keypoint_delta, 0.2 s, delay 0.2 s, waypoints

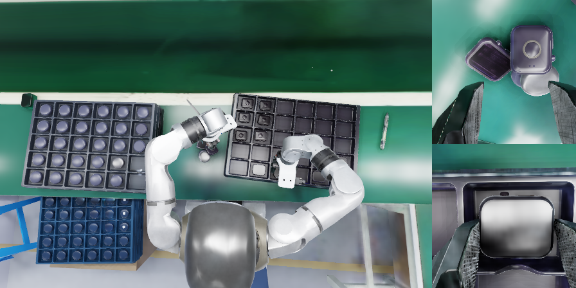R 194 813 9, -2 92 -39, -99 3 13, 47. L -55 760 114, -10 98 -15, 50 -8 -86, 42. Camera 838, -4 99 13, 100 4 0

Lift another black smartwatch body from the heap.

R500485500496500501504500499 L480493479532500513540504507
